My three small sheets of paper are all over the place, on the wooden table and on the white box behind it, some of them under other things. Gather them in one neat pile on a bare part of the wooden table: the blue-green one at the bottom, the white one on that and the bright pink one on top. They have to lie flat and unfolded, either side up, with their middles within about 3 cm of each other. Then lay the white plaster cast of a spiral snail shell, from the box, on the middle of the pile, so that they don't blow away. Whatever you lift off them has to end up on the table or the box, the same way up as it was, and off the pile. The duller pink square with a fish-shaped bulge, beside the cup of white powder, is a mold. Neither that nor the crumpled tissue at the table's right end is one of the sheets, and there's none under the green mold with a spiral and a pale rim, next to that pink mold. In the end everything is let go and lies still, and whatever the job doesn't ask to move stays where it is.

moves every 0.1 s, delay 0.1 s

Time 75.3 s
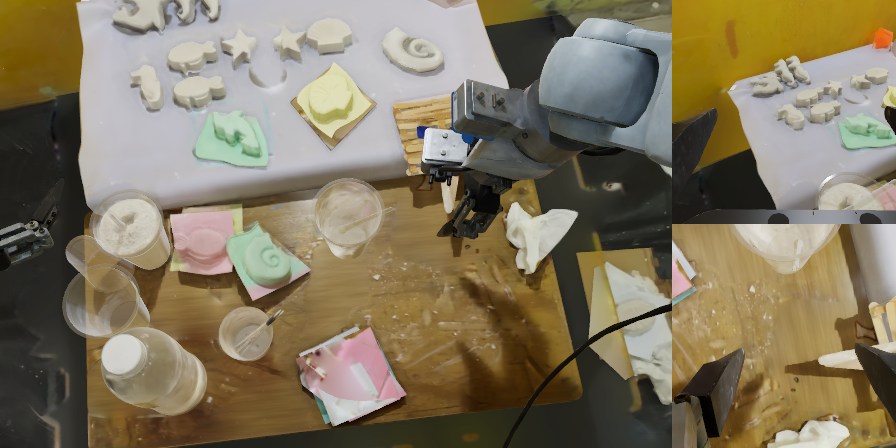C570 R528700330469595500509503600074e599571273 L416666324522526594597503476101e404678171

R498505569501513501500
R500506570501514501500
R498505570501514501500e478526528
R499505570501514501500
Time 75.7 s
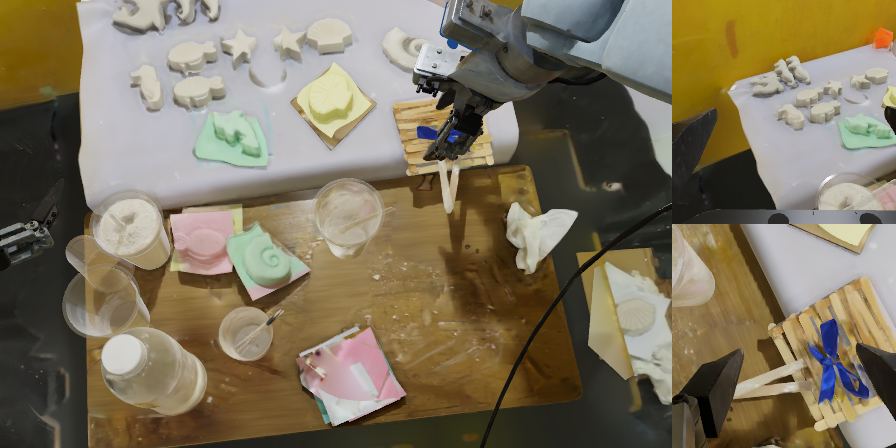C570 R527702353468595506525503597075e591578282 L416666324522526594597503476101e404678171

R498505569502514501500
R499505568502514501500
R500504557503512502500
R501502548504510502500
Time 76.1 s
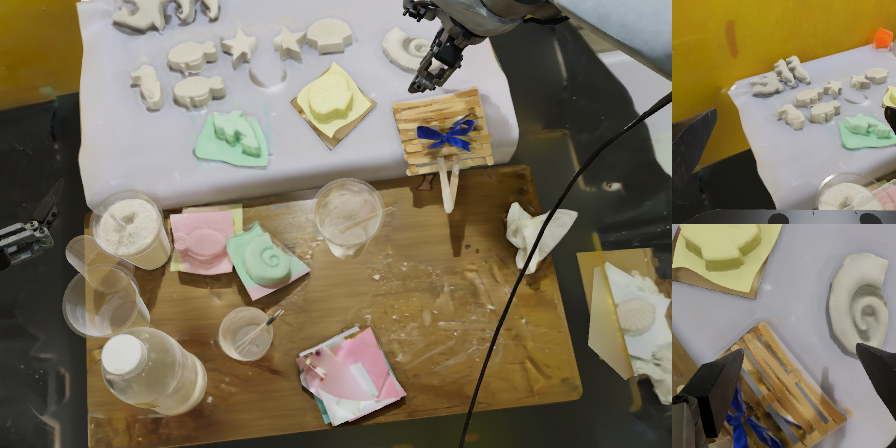C570 R525705378468594512543503590075e580589293 L416666324522526594597503476101e404678171

R502501535501507500500
R500501526497505500500
R501499515498503500500
R505499509
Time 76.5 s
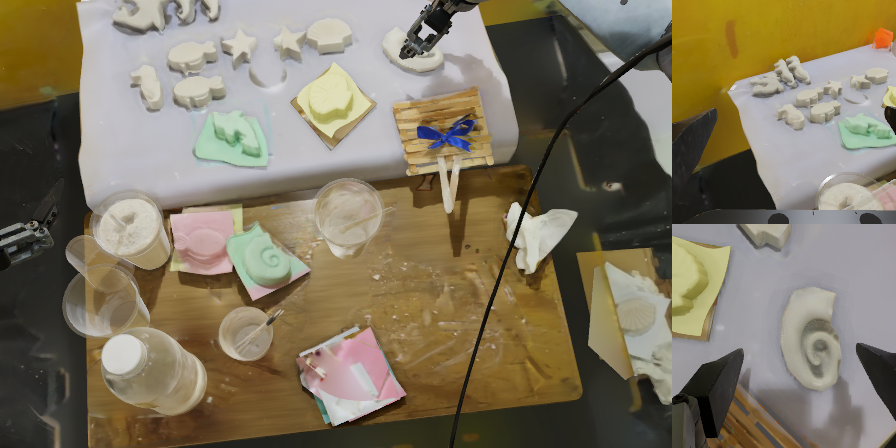C570 R524706393468594515552503586075e571598298 L416666324522526594597503476101e404678171

R504499502
R502499501
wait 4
R500513502
R499526503
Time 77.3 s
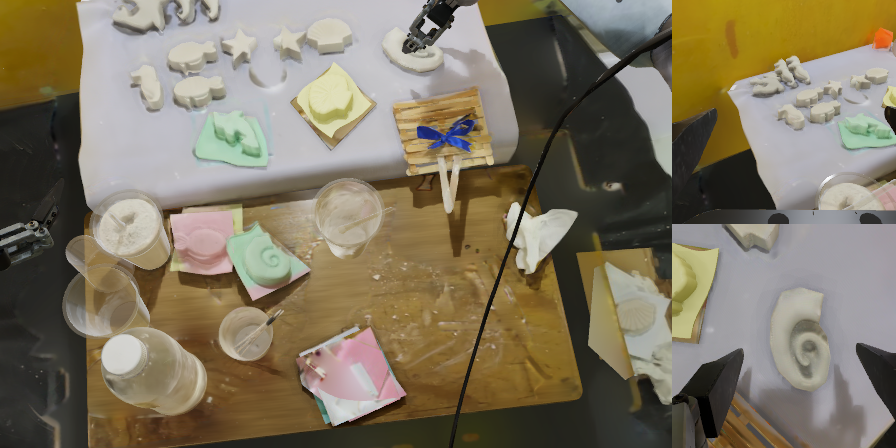C570 R525706394469594516553503585075e570599299 L416666324522526594597503476101e404678171

R498531501
R498526501
R499517503
R499514503
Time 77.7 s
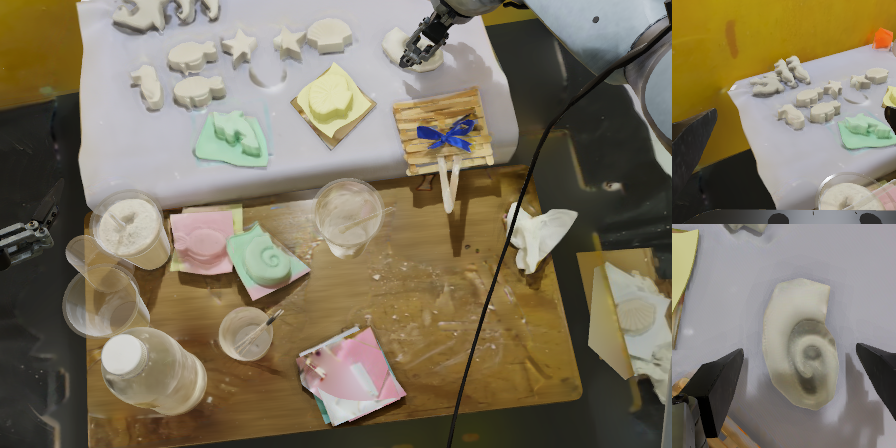C570 R524716395469594516553503585075e568606300 L416666324522526594597503476101e404678171

R499507502500499500460
R499503501500499500460
R499500501500500500460
R499500500500500500473
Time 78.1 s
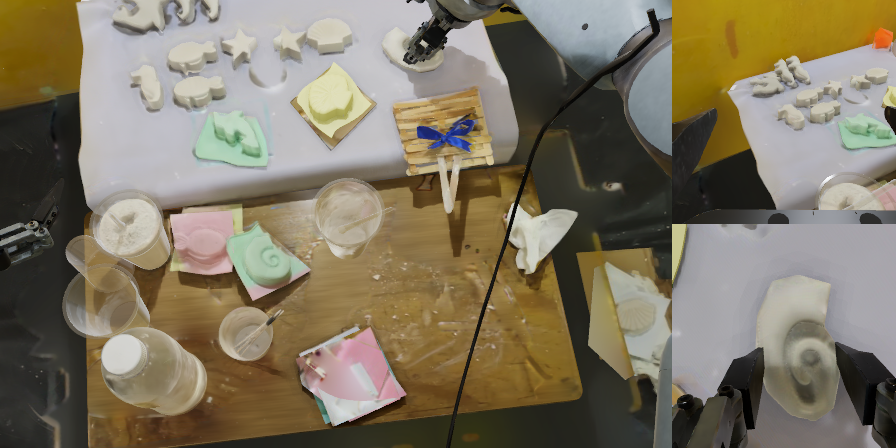C570 R524719396469594516552503585044e567609301 L416666324522526594597503476101e404678171

R498501499500500500480
R498501499500500500480
R499501499500500501480
R499492499
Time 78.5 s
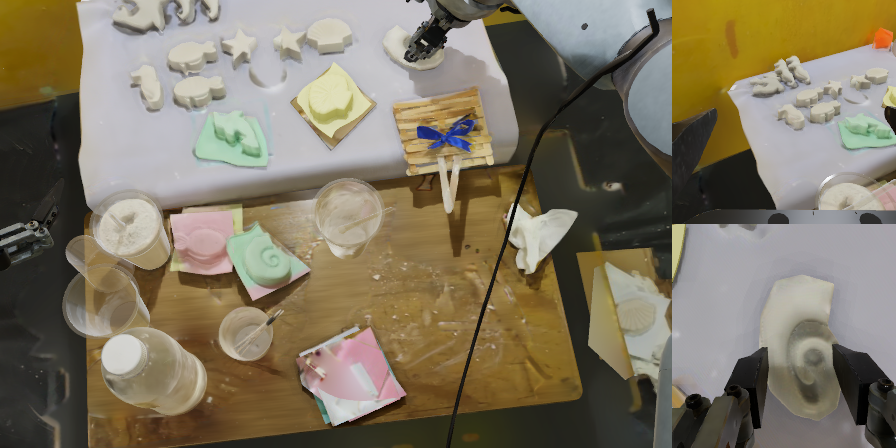C570 R524719396469594516553503585041e567608301 L416666324522526594597503476101e404678171

R499484499
R499468501502500500490
R500457503504500500490
R499470503503500501490
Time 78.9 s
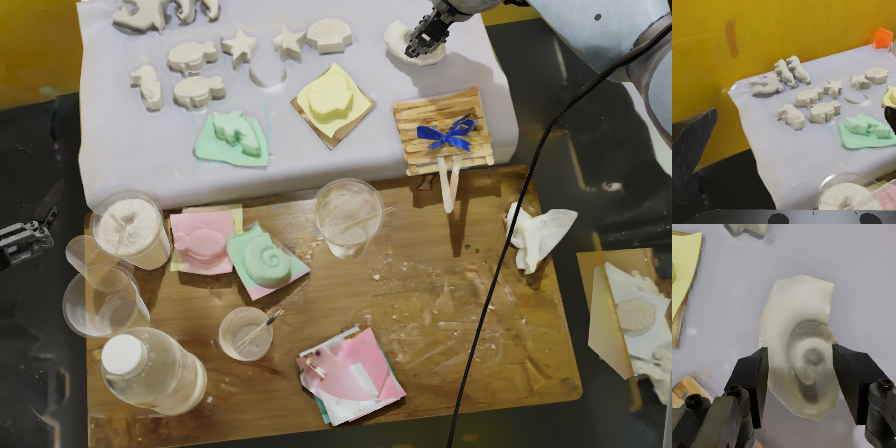C570 R524712395469594517552502585041e569604300 L416666324522526594597503476101e404678171

R498488501
hold
hold
hold
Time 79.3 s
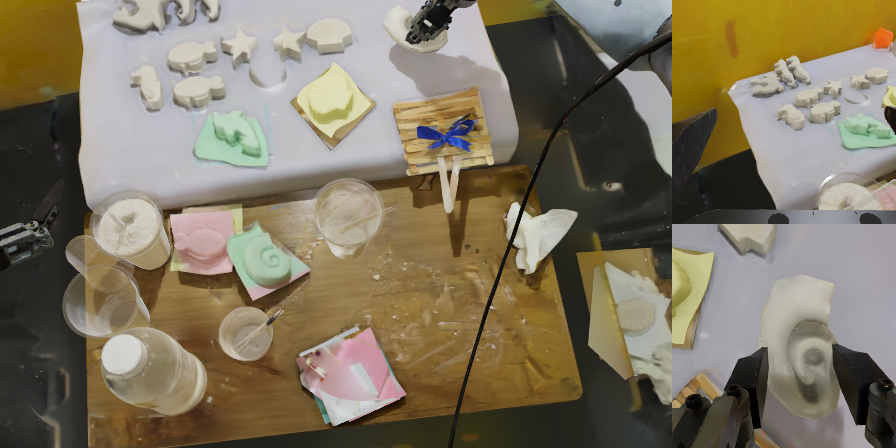C570 R524707395468593518552501585041e570599299 L416666324522526594597503476101e404678171

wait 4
R501497483502500500490
R503494466504500500490
R501492443
R497492431499497501490
R498492426498497501490
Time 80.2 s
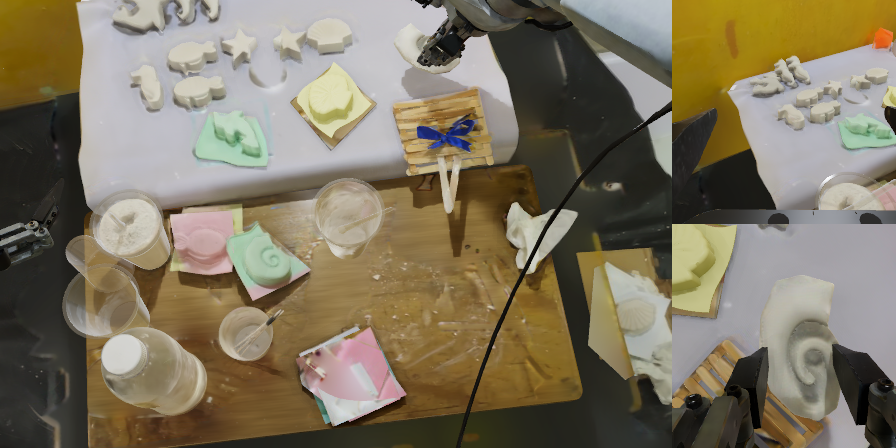C570 R527704382469592523554497584041e585590291 L416666324522526594597503476101e404678171

R500492428498498500490
R501492428496498500490e526473468
R502492428495498500490e521473468
R505491431497499499490
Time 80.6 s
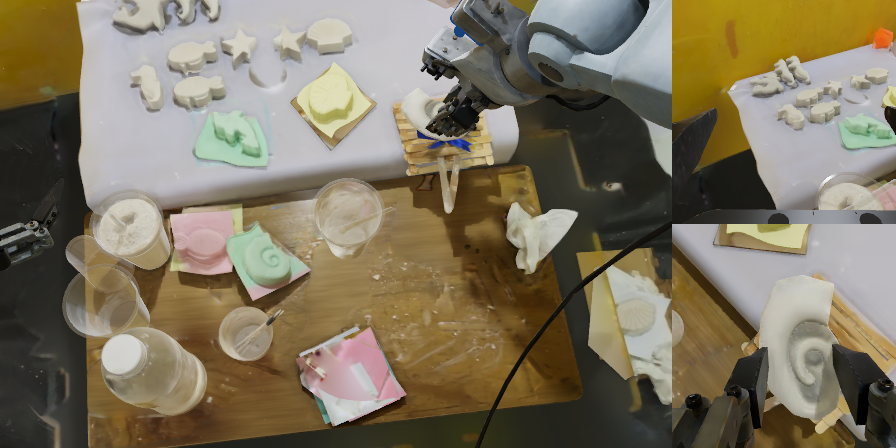C570 R529701355468593520553500585041e600580278 L416666324522526594597503476101e404678171

R505492430
R500494428
R497496428
R483506433e505489484
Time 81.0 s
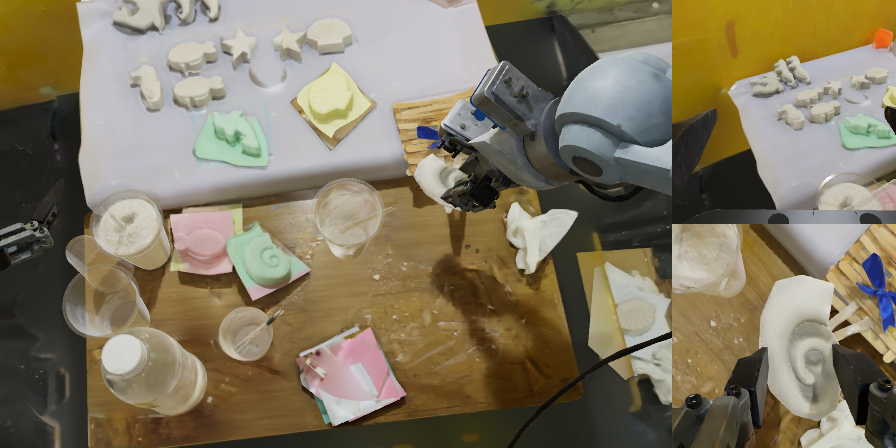C570 R532698329469593519553501585041e610575265 L416666324522526594597503476101e404678171

R470515439e489488504
R464521443498498499490
R461524445498498499490
R458526446
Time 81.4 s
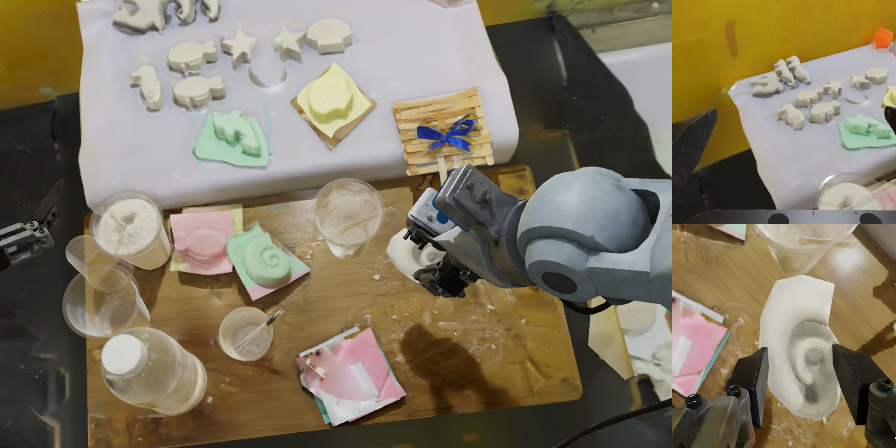C570 R523702310469593519554501584041e609572264 L416666324522526594597503476101e404678171

R458526446
R461528448498498500490
R463530450498498500490
R474533464
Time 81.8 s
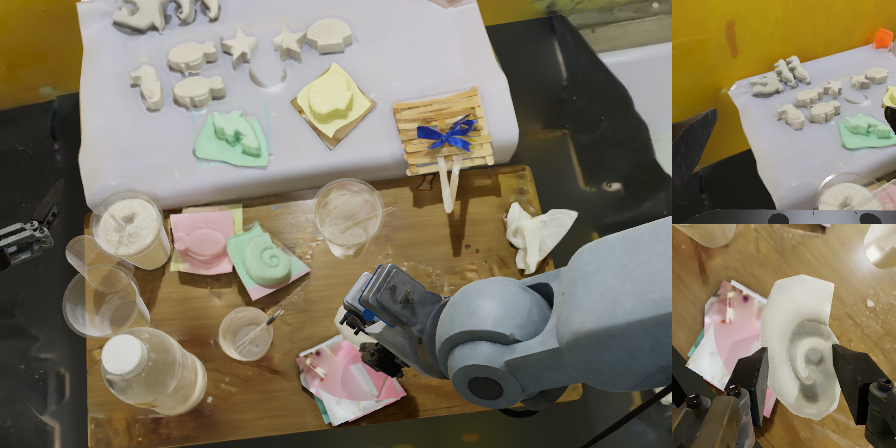C570 R506714288469593518553501585041e593580282 L416666324522526594597503476101e404678171

R485535477e481542526
R495530493e494535515
R498524496
R500517500
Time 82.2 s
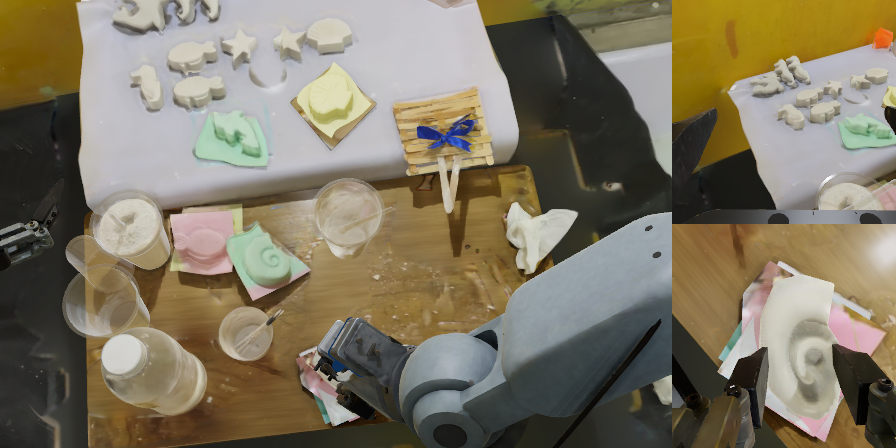C570 R500725280469594516552502586041e585593292 L416666324522526594597503476101e404678171

R501514499
R501507500
R501503500
hold
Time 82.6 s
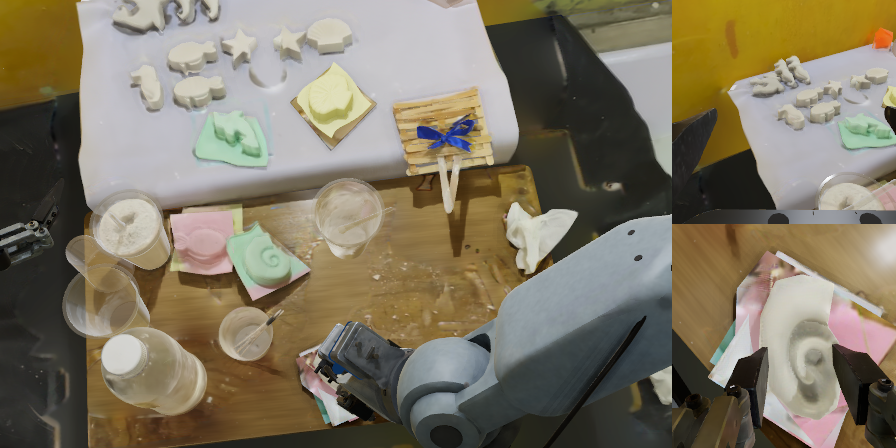C570 R500730280469594516552502585041e583598294 L416666324522526594597503476101e404678171

hold
hold
R500501500500500500526
R500500500500500500526
R500500499499500500521
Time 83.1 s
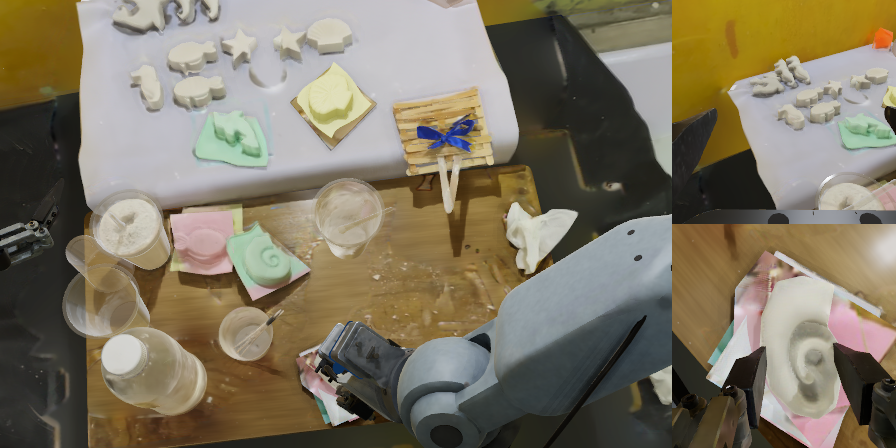C570 R500730281469594516552502585051e583598294 L416666324522526594597503476101e404678171

R500500499499500500507
hold
hold
hold
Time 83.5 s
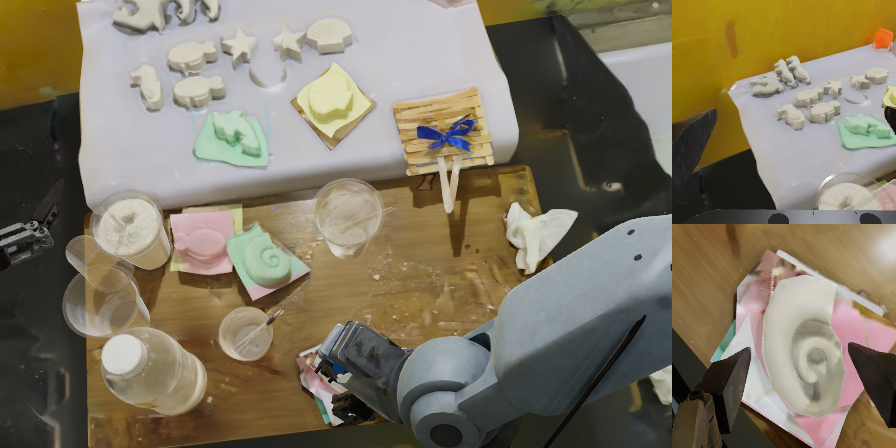C570 R500730280469594516552503585066e584597293 L416666324522526594597503476101e404678171

hold
R500484501
R500468501
R509453503
R521448503e549463456
R534450506e561467440
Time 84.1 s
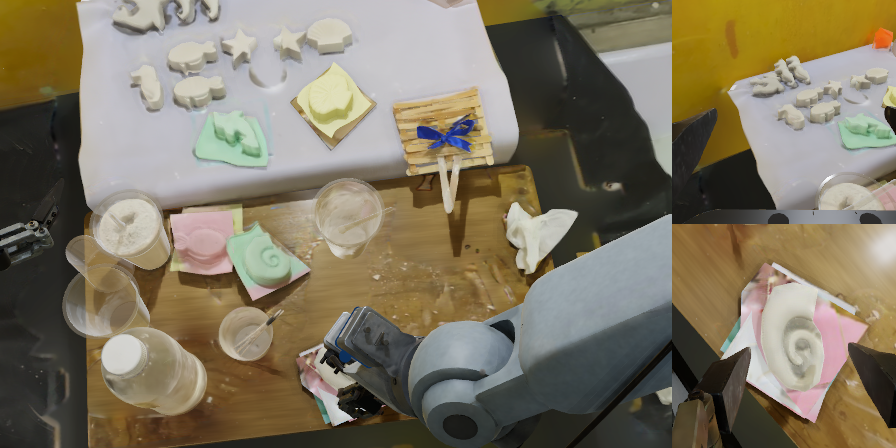C570 R502720281469594515552503585066e589588289 L416666324522526594597503476101e404678171

R539455505
R539464506
R534471506
R526479505e520482450
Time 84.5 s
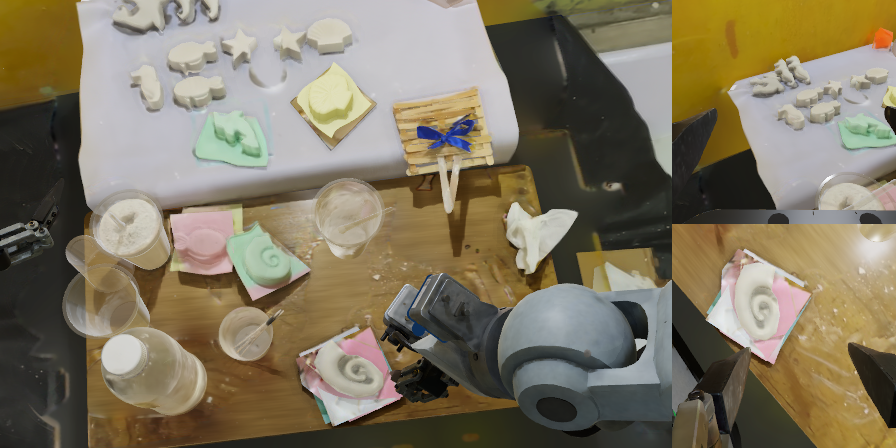C570 R517702283469594515552503586066e613578263 L416666324522526594597503476101e404678171

R520483504e508480462
R512491502
R504498501
hold
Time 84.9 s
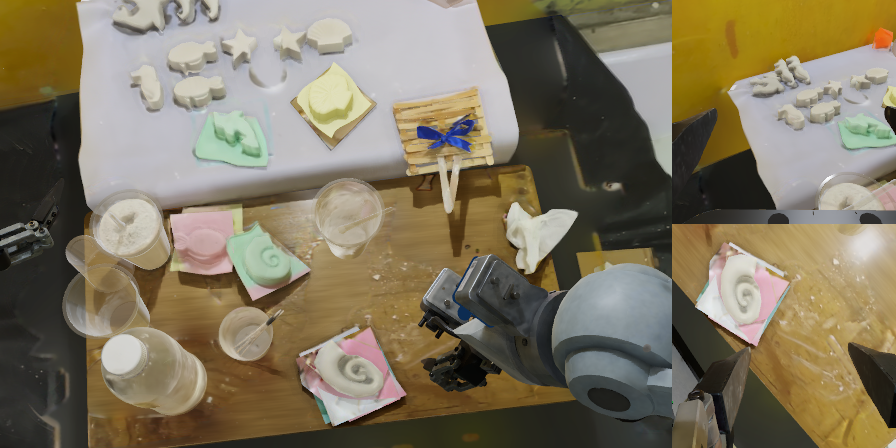C570 R525695286469594516552503585066e619573248 L416666324522526594597503476101e404678171

hold
hold
hold
hold
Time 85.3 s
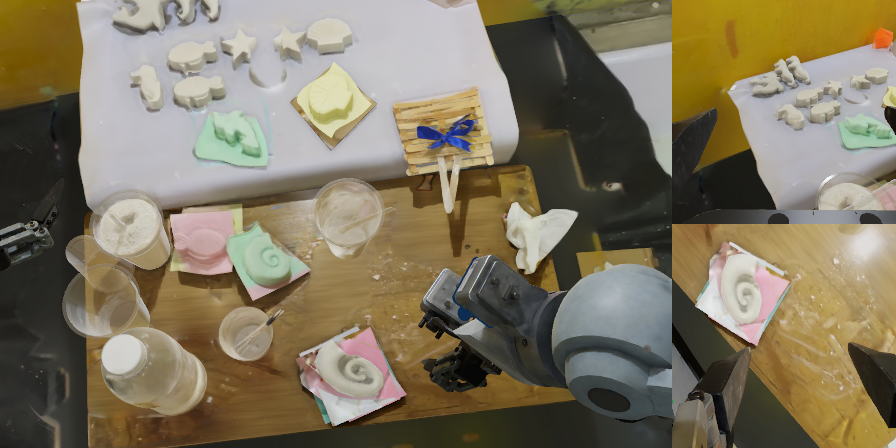C570 R525695285469594516552503585066e619573248 L416666324522526594597503476101e404678171

hold
hold
hold
hold
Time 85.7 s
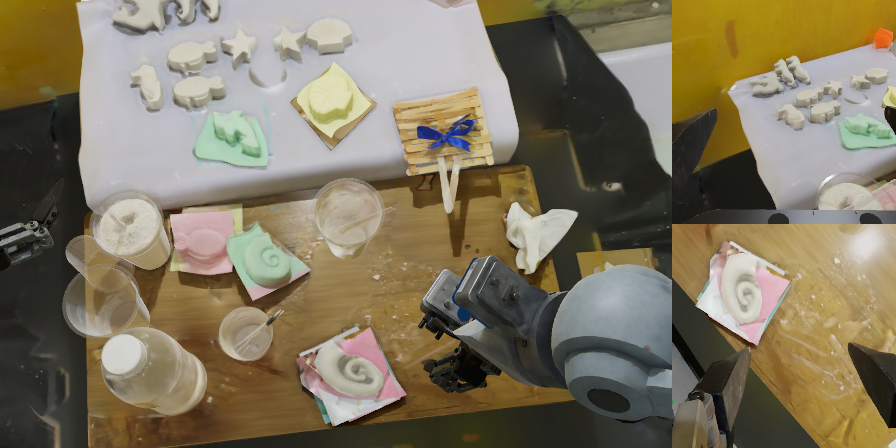C570 R525695285469594516552503585066e619573248 L416666324522526594597503476101e404678171

hold
hold
hold
hold
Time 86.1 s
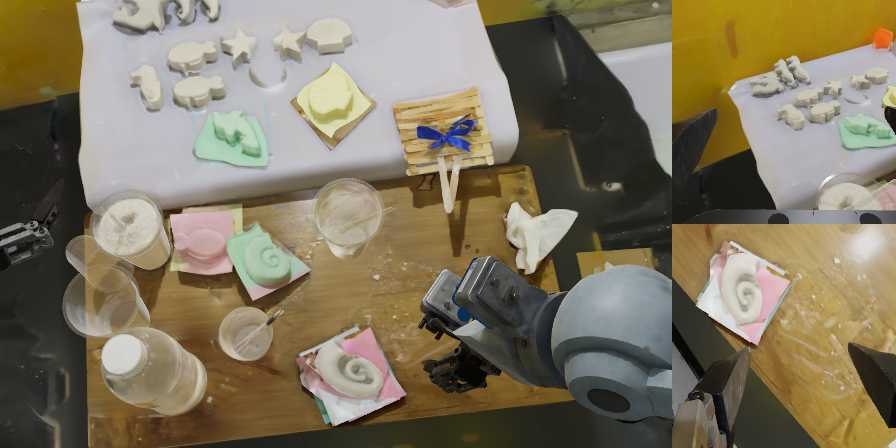C570 R525695285469594516552503585066e619573248 L416666324522526594597503476101e404678171

done
